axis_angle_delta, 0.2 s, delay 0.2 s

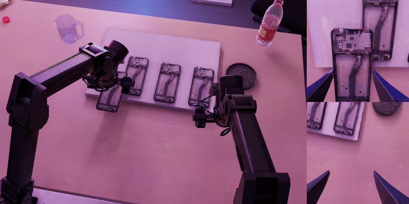R 328 -242 129, 39 8 -92, 18 -98 -1, 86. L 429 123 64, 27 0 -96, -1 -100 -1, 74. Camera -227 -137 1066, 53 9 -84, 17 -99 0

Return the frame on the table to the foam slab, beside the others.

right position: 0.0 0.0 0.0; gripper: 8.8
left position: 4.4 2.4 -0.4; rotation: -0.22 0.87 -0.44 0.7; gripper: 6.2
